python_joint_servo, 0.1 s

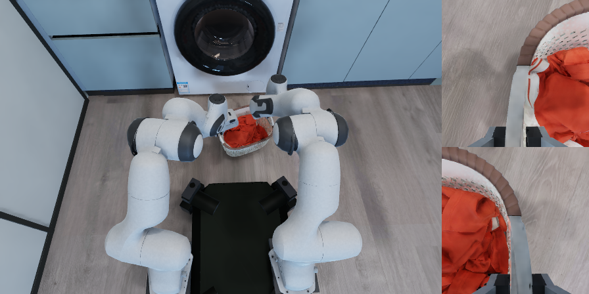R joints 1 49 1 -94 -1 143 27, 680 -235 186, 1 0 -100, 34 -94 0, 14. L joints -13 42 -8 -109 11 150 -3, 581 34 182, 0 0 -100, 35 -94 0, 15. Camera -114 19 1321, 48 1 -88, -3 -100 -2
right.servo_j([0.010, 0.854, 0.010, -1.639, -0.016, 2.504, 0.471])
right.gripper.move(0.014)
left.servo_j([-0.221, 0.729, -0.133, -1.898, 0.188, 2.616, -0.055])
left.gripper.move(0.015)

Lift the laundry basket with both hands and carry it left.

right.servo_j([0.006, 0.708, 0.013, -1.687, -0.015, 2.393, 0.461])
right.gripper.move(0.008)
left.servo_j([-0.203, 0.569, -0.160, -1.951, 0.145, 2.503, -0.022])
left.gripper.move(0.008)
